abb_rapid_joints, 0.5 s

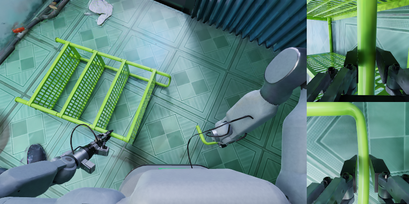R joints 30 78 -142 115 -112 29 -8, 172 -277 119, -13 -23 -96, -94 -27 20, 17. L joints 99 5 16 -107 23 -1 -33, 228 333 195, 56 -47 -69, -67 24 -71, 22. Camera 159 103 1103, 26 0 -97, -1 -100 0
T_ROB_R: MoveAbsJ [29.7,78.2,-142.3,114.9,-112.0,28.7,-7.6], vmax, fine, tool0;
T_ROB_R: g_MoveTo 17.0;
T_ROB_L: MoveAbsJ [98.6,5.3,15.6,-107.4,23.5,-0.8,-32.9], vmax, fine, tool0;
T_ROB_L: g_MoveTo 22.3;

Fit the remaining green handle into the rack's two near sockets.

T_ROB_R: MoveAbsJ [34.2,75.7,-139.3,117.1,-125.1,20.7,4.3], vmax, fine, tool0;
T_ROB_R: g_MoveTo 0.0;
T_ROB_L: MoveAbsJ [101.6,4.5,19.3,-111.5,24.7,5.6,-36.8], vmax, fine, tool0;
T_ROB_L: g_MoveTo 0.0;
